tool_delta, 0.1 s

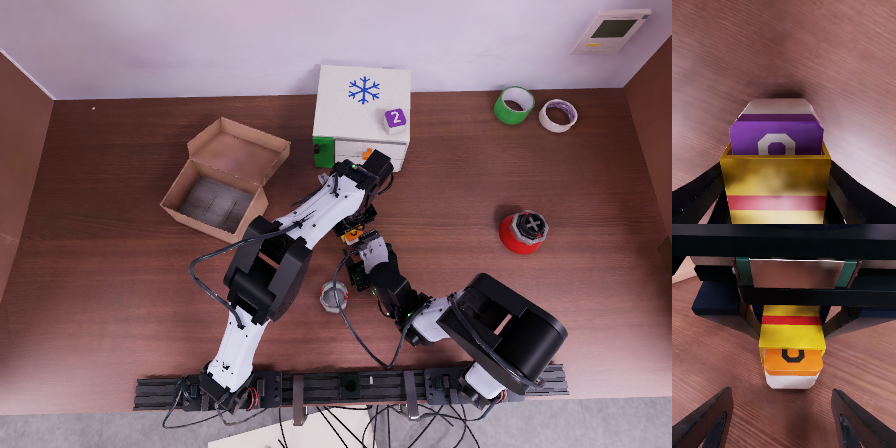R 52 851 268, -40 46 79, 89 1 45, 64. L 25 860 333, -6 100 8, 89 1 46, 46. Camera 894, 0 93 36, 100 0 0

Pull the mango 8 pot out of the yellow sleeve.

R498504513498499500501 L500500500500500500484
